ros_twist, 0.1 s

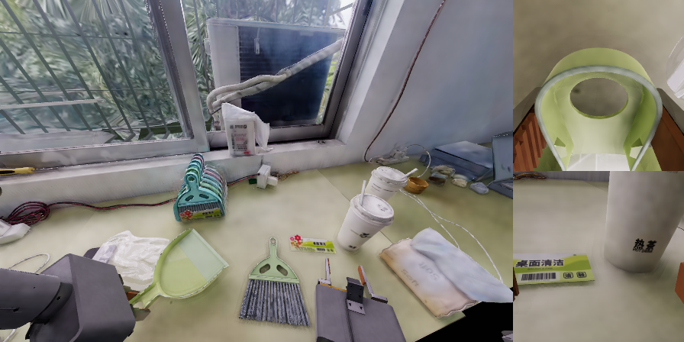R 504 -221 50, 93 -33 -16, -31 -94 14, 67. L 436 239 64, 16 -15 -98, 64 77 -1, 37. Base. Camera 358 2 458, 81 -1 -59, -1 -100 1

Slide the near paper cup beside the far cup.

right_twist: {linear: {x: 0.070, y: -0.086, z: -0.063}, angular: {x: 0.58, y: 0.25, z: -0.97}}
right_gripper: {position: 0.068}
left_twist: {linear: {x: 0.000, y: 0.000, z: 0.000}, angular: {x: 0.00, y: 0.00, z: 0.00}}
left_gripper: {position: 0.000}
cmd_vel: {linear: {x: 0.000, y: 0.000}, angular: {z: 0.00}}
